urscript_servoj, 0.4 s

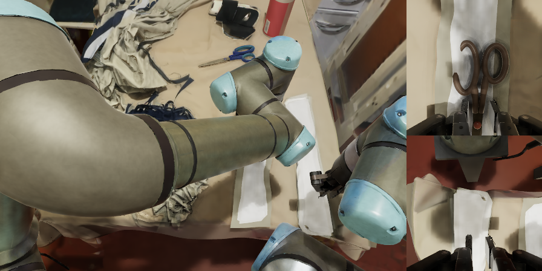R joints 55 -135 146 -102 -91 -31, 230 -299 127, 0 0 -100, 5 100 0, 19. L joints 32 -57 93 -127 -90 -47, 455 -178 20, 0 1 -100, 17 98 1, 29. Camera 41 -2 751, 47 -3 -88, -3 -100 2
servoj([0.9620, -2.3503, 2.5414, -1.7812, -1.5813, -0.5410]) # right
rq_move(200) # right
servoj([0.5578, -0.9905, 1.6303, -2.2183, -1.5753, -0.8283]) # left
rq_move(170) # left

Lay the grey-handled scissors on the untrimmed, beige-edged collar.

rq_move(198) # right
servoj([0.5574, -1.0614, 1.5851, -2.1066, -1.5752, -0.8286]) # left
rq_move(171) # left
